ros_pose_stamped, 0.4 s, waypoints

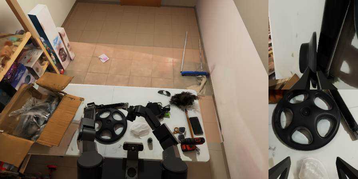R 464 68 249, 12 55 -82, 98 -20 1, 69. L 604 420 86, 58 22 -78, -74 -27 -62, 9. Camera -103 -7 1474, 56 2 -83, 6 -100 1
right_pose: {position: {x: 0.4636, y: 0.0676, z: 0.2485}, orientation: {x: -0.740, y: -0.603, z: -0.234, w: 0.184}}
right_gripper: {position: 0.0692}
left_pose: {position: {x: 0.6037, y: 0.4202, z: 0.0864}, orientation: {x: -0.775, y: 0.540, z: -0.185, w: 0.272}}
left_gripper: {position: 0.0086}

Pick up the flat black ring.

right_pose: {position: {x: 0.4635, y: 0.0676, z: 0.2484}, orientation: {x: -0.740, y: -0.604, z: -0.234, w: 0.184}}
right_gripper: {position: 0.0700}
left_pose: {position: {x: 0.5261, y: 0.4416, z: 0.0836}, orientation: {x: -0.878, y: 0.361, z: -0.120, w: 0.292}}
left_gripper: {position: 0.0000}
